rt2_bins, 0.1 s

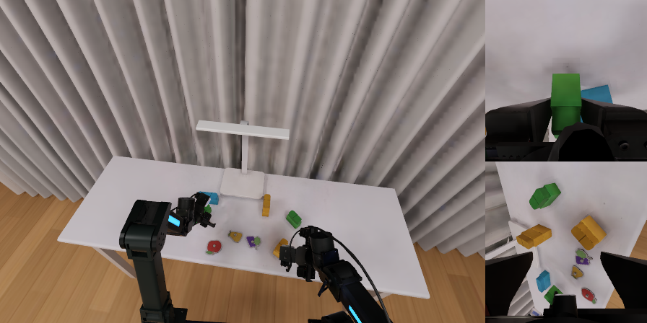R 247 -172 169, 60 20 -78, -80 3 -61, 80. L 411 209 50, 63 -23 -75, 40 91 6, 29. Camera -80 12 983, 65 4 -76, 7 -100 1

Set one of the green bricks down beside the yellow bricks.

0 128 128 128 128 128 128 12 135 108 128 129 128 135 255
